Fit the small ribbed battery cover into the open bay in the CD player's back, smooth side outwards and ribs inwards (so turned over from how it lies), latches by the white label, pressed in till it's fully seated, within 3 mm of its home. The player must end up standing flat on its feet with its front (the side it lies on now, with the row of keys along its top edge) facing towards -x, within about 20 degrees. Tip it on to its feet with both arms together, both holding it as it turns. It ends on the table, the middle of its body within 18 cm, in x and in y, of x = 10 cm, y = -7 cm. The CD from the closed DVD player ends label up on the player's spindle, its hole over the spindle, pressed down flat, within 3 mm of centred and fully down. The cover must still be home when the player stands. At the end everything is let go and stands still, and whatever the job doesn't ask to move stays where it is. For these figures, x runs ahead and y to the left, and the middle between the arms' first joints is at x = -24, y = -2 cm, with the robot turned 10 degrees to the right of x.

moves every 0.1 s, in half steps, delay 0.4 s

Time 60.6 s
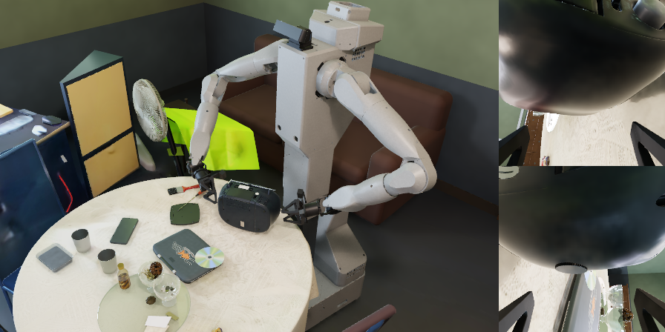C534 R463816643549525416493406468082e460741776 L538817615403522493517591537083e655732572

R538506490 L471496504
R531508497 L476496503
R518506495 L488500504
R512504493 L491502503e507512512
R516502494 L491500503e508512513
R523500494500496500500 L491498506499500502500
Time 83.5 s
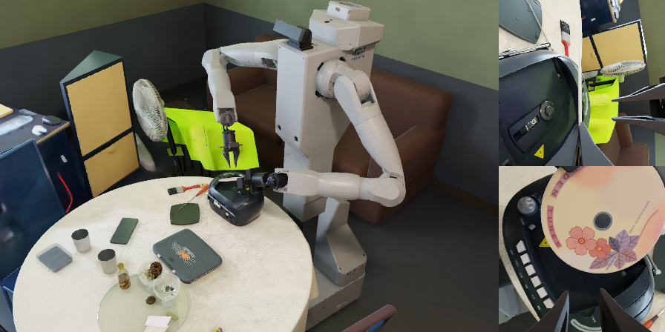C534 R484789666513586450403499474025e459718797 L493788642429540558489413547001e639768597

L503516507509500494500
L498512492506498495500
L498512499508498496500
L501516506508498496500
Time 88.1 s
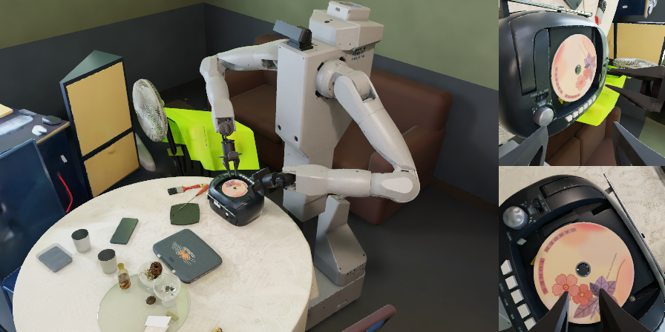C534 R484798659517585451404504474025e457724789 L507788634441556558459417539052e646754583

R506518487
R505514489499500497500
R502514489
R503514492501500498500
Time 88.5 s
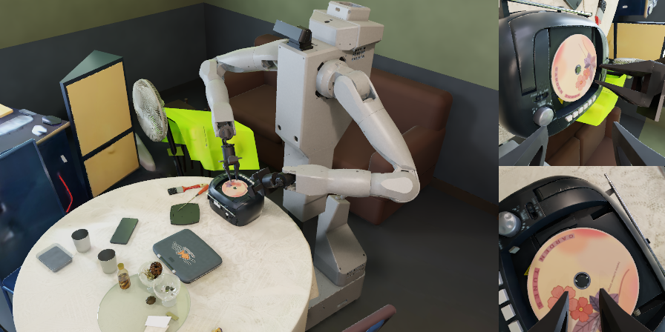C534 R485802656518585451403505474025e457727786 L507788634441556558459417539052e646754583

R501512491
R502508494
R502504497
R503504499
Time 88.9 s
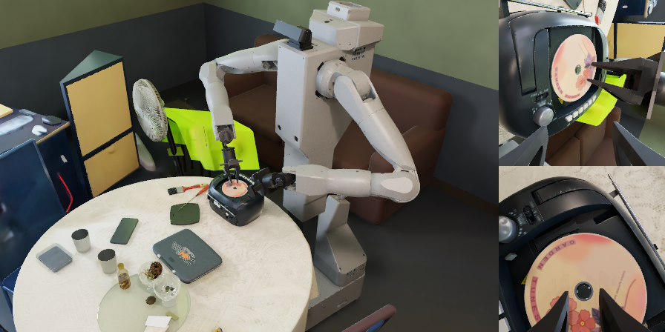C534 R486804654519585451404507474025e456729784 L507788634441556558459417539052e646754583

R502504501
hold
hold
hold
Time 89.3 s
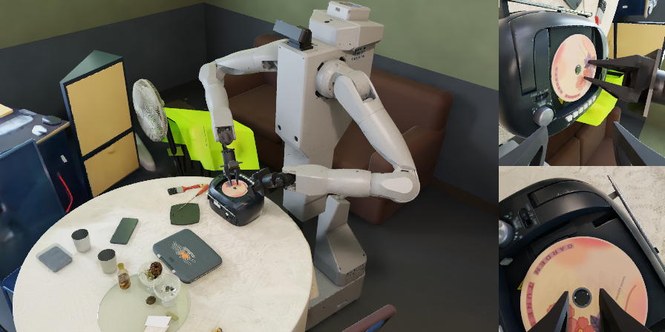C534 R486805653519585451404507474025e456730783 L507788634441556558459417539052e646754583

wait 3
R504510501501500498500
R507520500
R506518502
R503512502
R497508501
R496510502502500501500
R500512507
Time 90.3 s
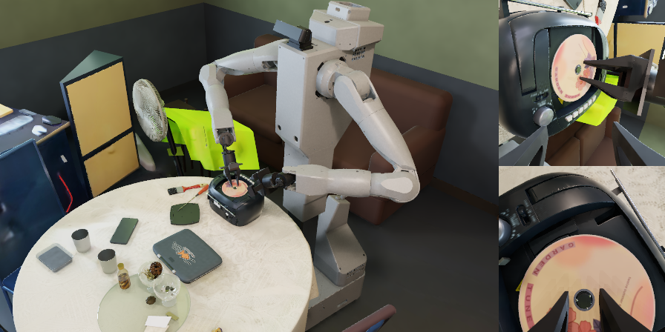C534 R487808653520585452404508474025e456731782 L507788634441556558459417539052e646754583

R502516508
R499518512504500501500
R500518514506500499500
R500518514506500499500
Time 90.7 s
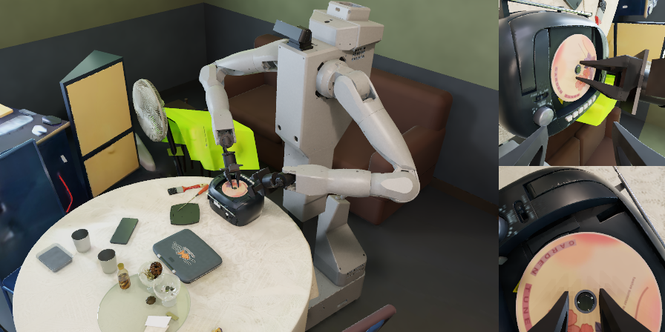C534 R487809653520585452404508474025e457731782 L507788634441556558459417539052e646754583

R498516513507500500500
R498516513
R500516514
R500516514
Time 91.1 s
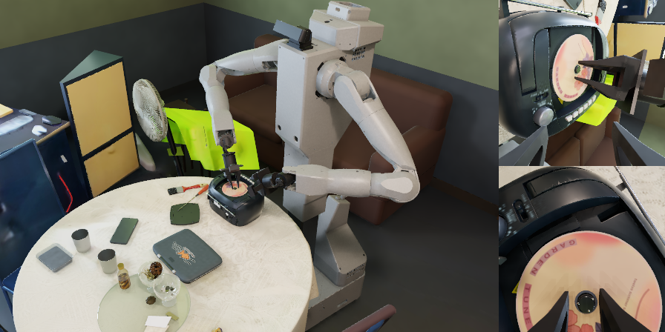C534 R487810653521585451404508474025e457732782 L507788634441556558459417539052e646754583

R500516514
R500516514
R500516514
R500516514
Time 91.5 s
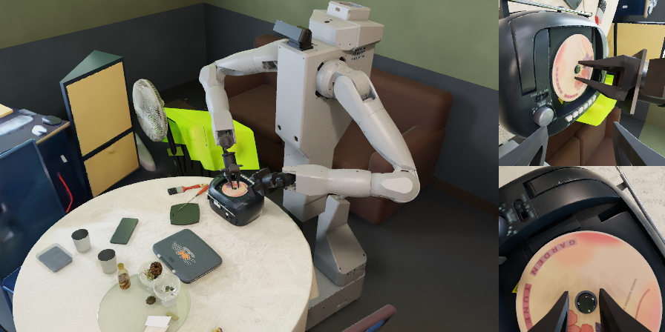C534 R487810653521585452404508474025e457731782 L507788634441556558459417539052e646754583

R500516514
R500514514
R500512514
R500496514
R498478513
R494460530502500504530
R487448540497502508530
R479444549496502509518
R477446552499502509500
R477444547496500509500
R478442546496500509500
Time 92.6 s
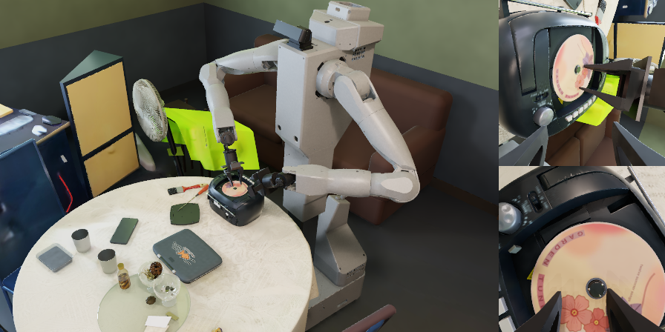C534 R488806658521586454404509473044e457729785 L507788634441556558459417539052e646754583

R484464530498502506500
R489484512
R496496499
R498496499
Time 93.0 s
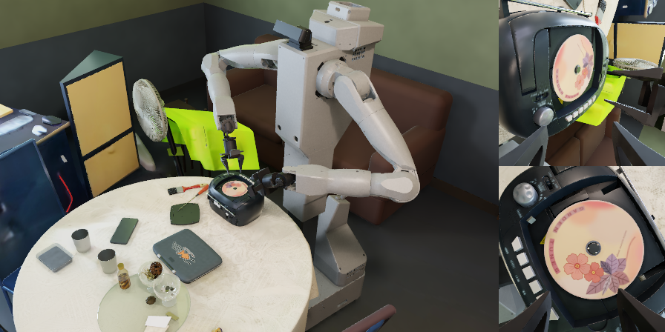C534 R486797667516587453404503473054e459721795 L507788634441556558459417539052e646754583

R498496499
hold
hold
hold
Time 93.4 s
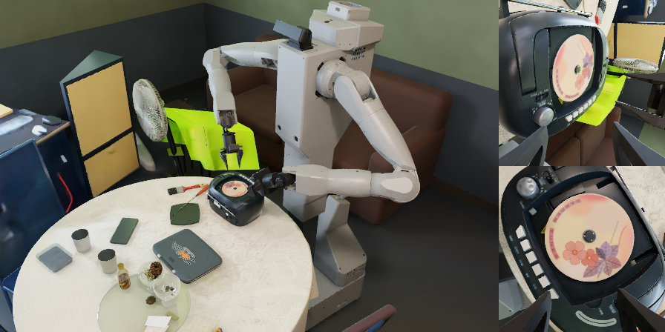C534 R484794670514587452403502474054e460717799 L507788634441556558459417539052e646754583

hold
hold
hold
hold
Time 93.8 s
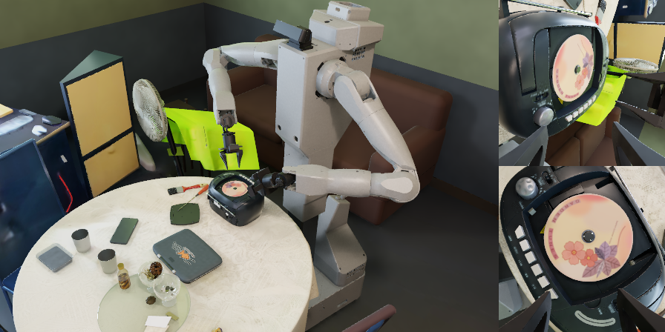C534 R484794670514587452403501474054e460717799 L507788634441556558459417539052e646754583

hold
hold
hold
hold
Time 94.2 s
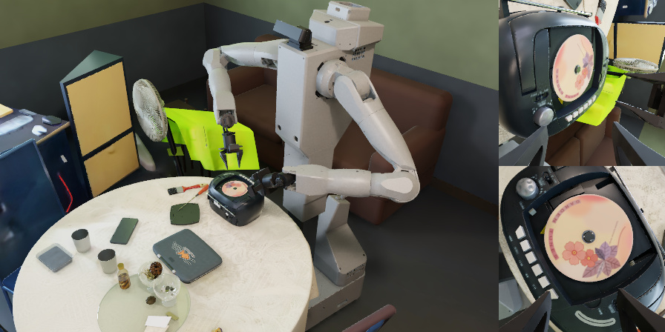C534 R484793670514587452403501474054e460717799 L507788634441556558459417539052e646754583

hold
hold
hold
hold
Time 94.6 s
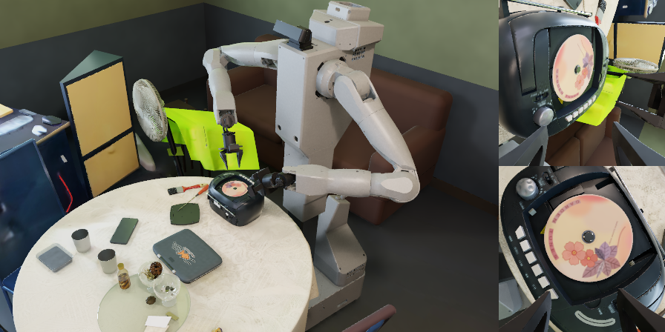C534 R484793670514587452403501474054e460717799 L507788634441556558459417539052e646754583

done
